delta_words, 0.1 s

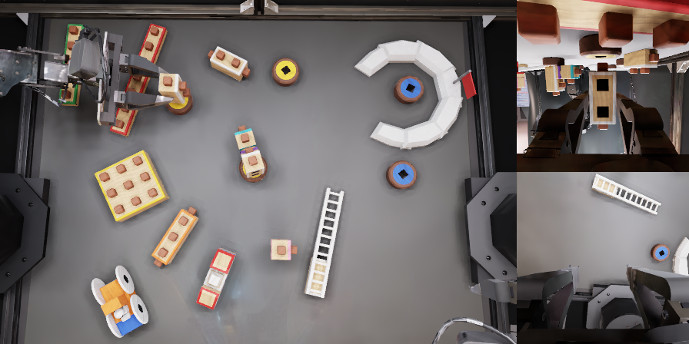R 255 452 -97, -20 98 5, -10 -7 99, 50. L -154 637 239, 97 26 -5, 5 -2 100, 31. Camera 712, 0 99 14, 100 0 0

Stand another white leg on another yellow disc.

R tipaway 0 open 1 L left 2 away 2 tipaway 1 close 31
